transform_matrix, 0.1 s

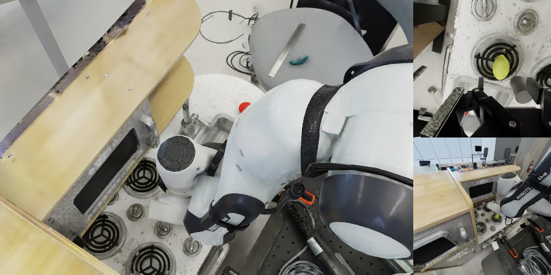R 549 31 126, 7 -14 -99, 93 37 1, 65. Camera 306 308 1054, 28 -42 -86, -83 -56 0
matrix: -0.360 0.931 0.066 0.549 0.920 0.366 -0.141 0.031 -0.156 0.010 -0.988 0.126; gripper: 0.065

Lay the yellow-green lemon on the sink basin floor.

matrix: -0.344 0.937 0.062 0.553 0.925 0.349 -0.149 0.030 -0.162 0.006 -0.987 0.120
